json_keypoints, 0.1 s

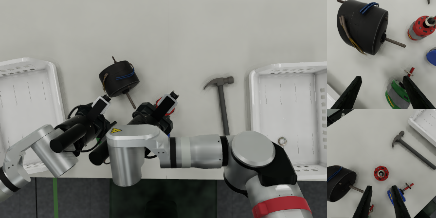R 295 15 167, 36 -29 -89, -62 -79 0, 40. L 282 213 102, 33 -25 -91, -61 -79 0, 89. Camera 303 -3 896, 1 1 -100, 2 -100 -1
{"right": {"points": [251.1, 50.0, 273.3, 313.3, 38.9, 166.9, 276.0, -8.6, 167.2]}, "left": {"points": [242.6, 243.5, 211.3, 249.1, 170.3, 102.0, 315.6, 256.1, 102.4]}}

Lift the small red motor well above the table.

{"right": {"points": [256.5, 48.2, 263.8, 318.6, 37.8, 157.4, 282.0, -9.5, 157.5]}, "left": {"points": [242.7, 243.6, 211.3, 249.0, 170.2, 102.0, 315.9, 256.3, 102.4]}}
